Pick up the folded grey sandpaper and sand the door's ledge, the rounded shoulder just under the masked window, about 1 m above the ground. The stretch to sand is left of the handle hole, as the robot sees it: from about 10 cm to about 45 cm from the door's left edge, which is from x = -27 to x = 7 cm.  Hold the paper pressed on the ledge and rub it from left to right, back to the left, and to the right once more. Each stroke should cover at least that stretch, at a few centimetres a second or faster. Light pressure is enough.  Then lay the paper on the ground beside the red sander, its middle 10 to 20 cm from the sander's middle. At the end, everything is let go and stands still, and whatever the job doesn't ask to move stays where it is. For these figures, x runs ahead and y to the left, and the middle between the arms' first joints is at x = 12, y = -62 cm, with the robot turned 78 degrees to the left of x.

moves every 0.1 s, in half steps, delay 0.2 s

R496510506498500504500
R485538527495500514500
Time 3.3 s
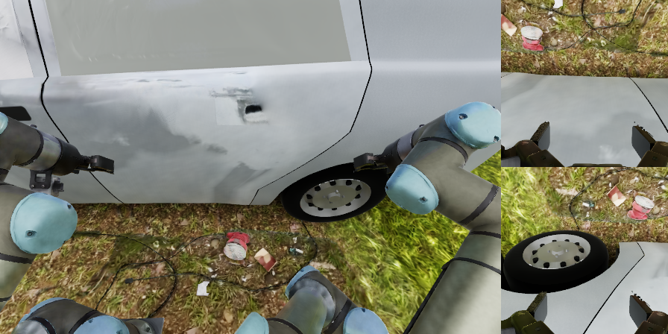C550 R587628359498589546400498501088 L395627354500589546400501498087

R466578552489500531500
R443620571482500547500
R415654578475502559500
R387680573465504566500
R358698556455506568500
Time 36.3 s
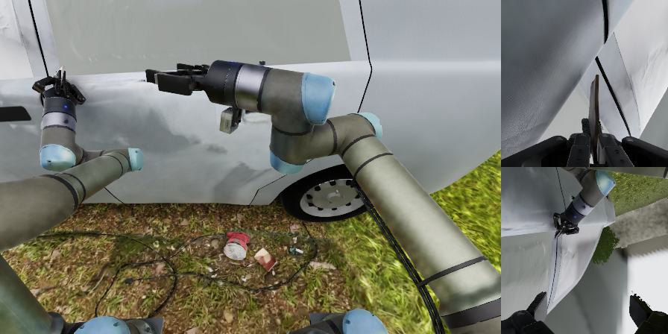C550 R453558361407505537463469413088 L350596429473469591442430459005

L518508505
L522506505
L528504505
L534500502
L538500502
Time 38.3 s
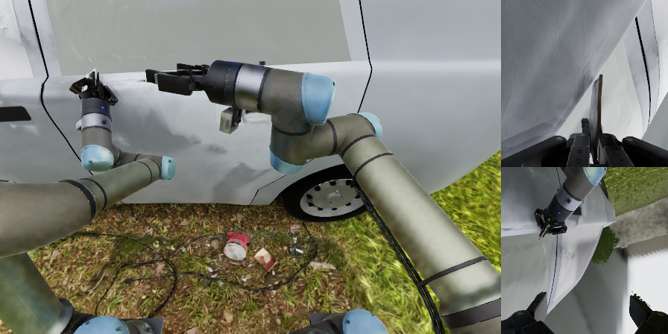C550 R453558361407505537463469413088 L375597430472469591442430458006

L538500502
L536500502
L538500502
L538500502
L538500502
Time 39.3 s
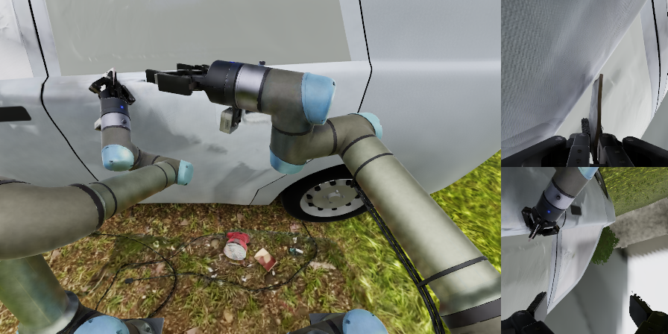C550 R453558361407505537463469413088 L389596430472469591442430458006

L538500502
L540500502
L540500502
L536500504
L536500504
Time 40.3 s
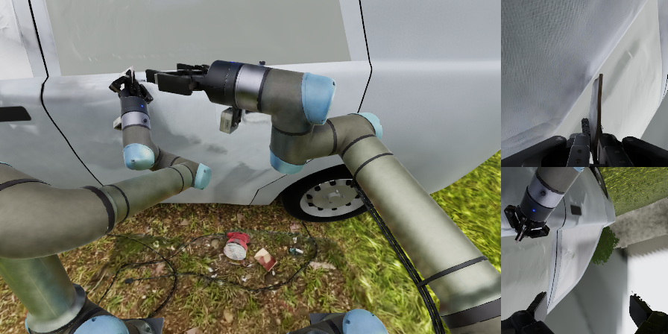C550 R453558361407505537463469413088 L404595430472469591442430458006

L538500502
L536500504
L536500504
L536500504
L538500502
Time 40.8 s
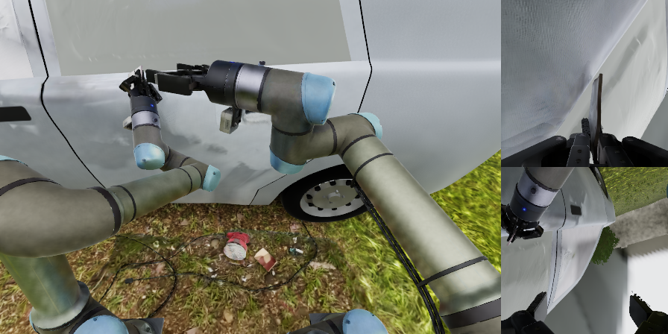C550 R453558361407505537463469413088 L412595430472469591442430458006

L536502502
L538502502
L538500504
L538500504
L536500504
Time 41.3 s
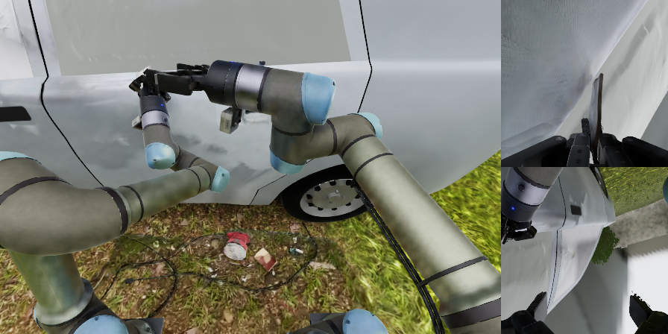C550 R453558361407505537463469413088 L419594431472469591442430458006

L536502502
L536502502
L538502502
L538500504
L540500504
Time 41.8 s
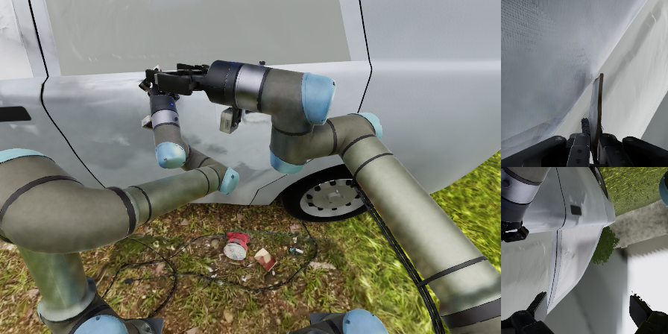C550 R453558361407505537463469413088 L426594431472469591442430458006

L538500502
L538502502
L536502502
L536500502
L538500502
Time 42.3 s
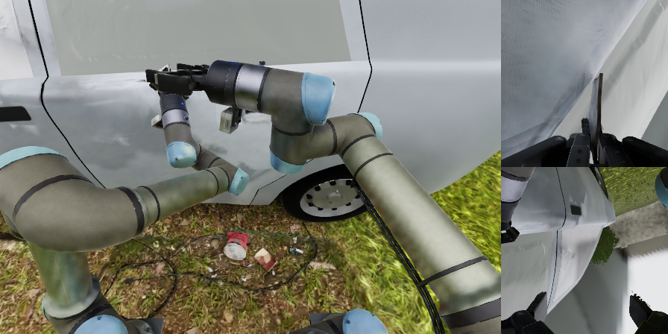C550 R453558361407505537463469413088 L434593431472469591442430458006

L538500502
L536502502
L538502502
L538500502
L540500504
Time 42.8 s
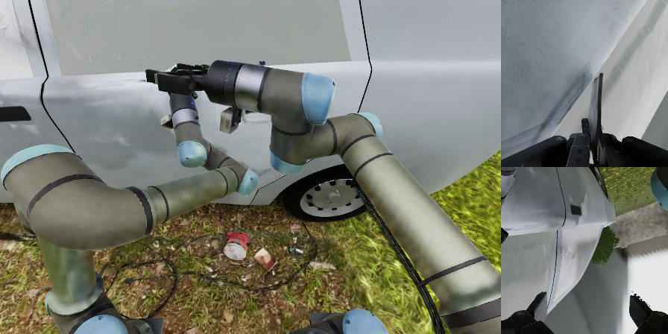C550 R453558361407505537463469413088 L441593431472469591442430458006

L536500502
L534502502
L536502502
L538500502
L540500502
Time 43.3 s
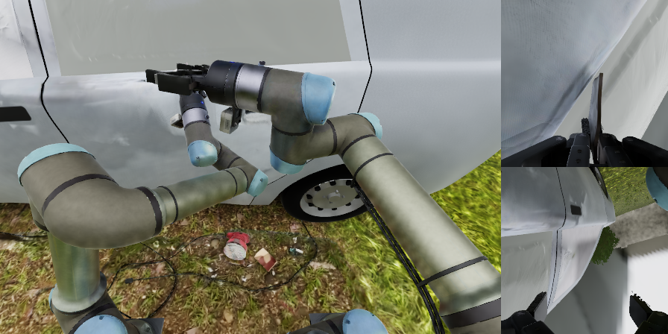C550 R453558361407505537463469413088 L448592432472469591442430458006

L538502502
L536502502
L534502502
L532502503
L526502503
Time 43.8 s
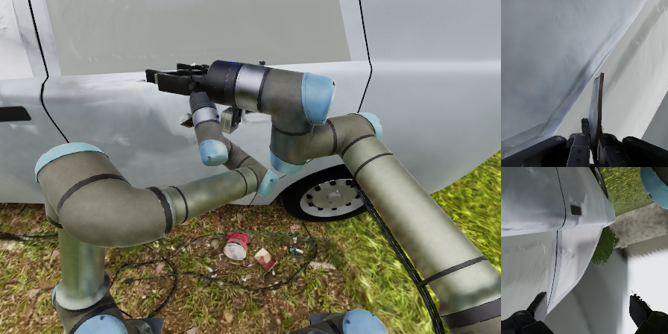C550 R453558361407505537463469413088 L455592432472469591442430458006

L512496497501510486494
L500492494503518470494
L490488490502522460494
L486488493502522460494
L488490495503516470494
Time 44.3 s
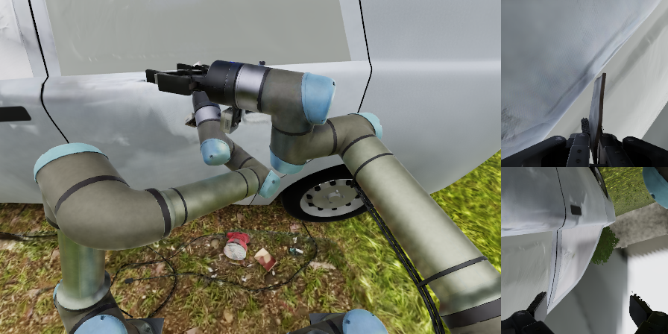C550 R453558361407505537463469413088 L458591432475471592431438462006

L492494496501512478494
L494498498499508486494
L494498498499508488494
L494498498502506490494
L496498498502506490494
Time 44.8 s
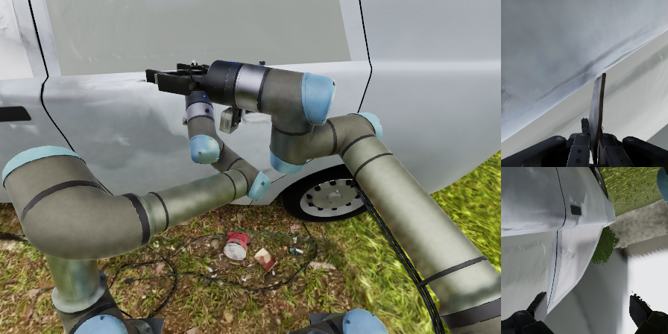C550 R453558361407505537463469413088 L455589430480475595416455470006

L496500498500504492494
L496500498500504492494
L496500500500504492494
L496500500500504492494
L496500500500504492494
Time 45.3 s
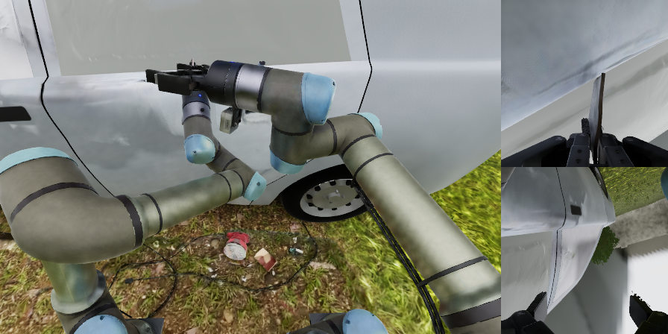C550 R453558361407505537463469413088 L454588430481475595412462473006

L496500500500504492494
L496500498500506492494
L496500500500506492495
L496500498502506492494
L496500500502504492495
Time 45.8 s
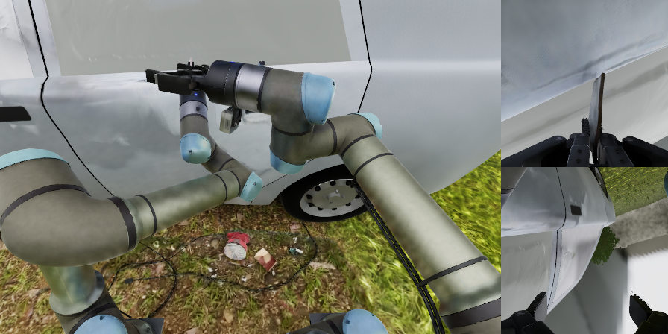C550 R453558361407505537463469413088 L453588430483476596408468476006

hold
hold
hold
hold
hold
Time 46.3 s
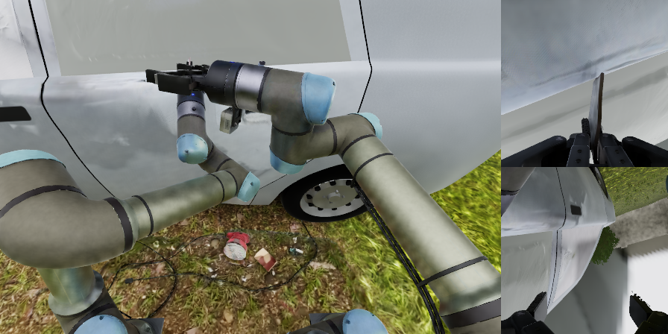C550 R453558361407505537463469413088 L452588429484476596406473478006

L492500498499508486495
L484498497501516470495
L478498497502522460495
L478500497502522460495
L476502499502522460495
L476504499502522460495
L474504501502522460495
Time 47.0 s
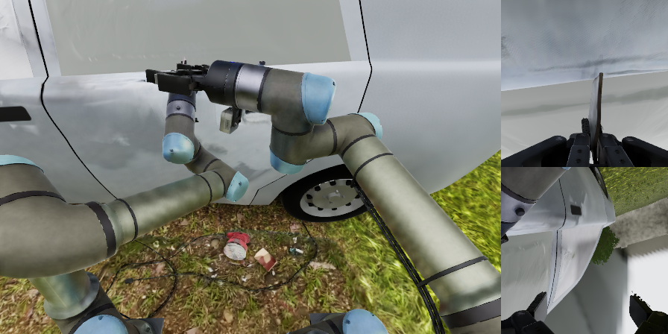C550 R453558361407505537463469413088 L448587429492477597400497491006

L472506501502522460495
L472508501502522460495
L472510503502520462495
L472512503502520462495
L472514505502522460495
